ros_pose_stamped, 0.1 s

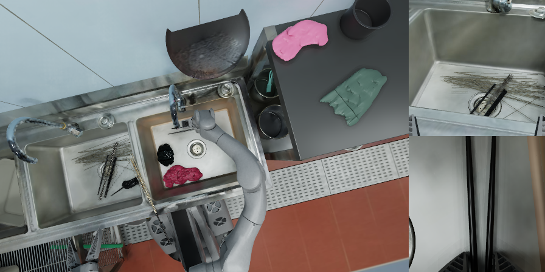R 572 -272 16, 3 13 -99, 98 -20 1, 25. L 253 342 327, 80 1 -60, 3 -100 1, 119. Camera 412 -264 1249, 8 -3 -100, -35 -94 0
right_pose: {position: {x: 0.5715, y: -0.2717, z: 0.0162}, orientation: {x: -0.774, y: -0.630, z: -0.052, w: 0.039}}
right_gripper: {position: 0.0247}
left_pose: {position: {x: 0.2530, y: 0.3419, z: 0.3270}, orientation: {x: -0.893, y: -0.015, z: -0.449, w: 0.000}}
left_gripper: {position: 0.1190}

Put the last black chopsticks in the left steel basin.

right_pose: {position: {x: 0.5722, y: -0.2706, z: 0.0157}, orientation: {x: -0.774, y: -0.630, z: -0.050, w: 0.043}}
right_gripper: {position: 0.0095}
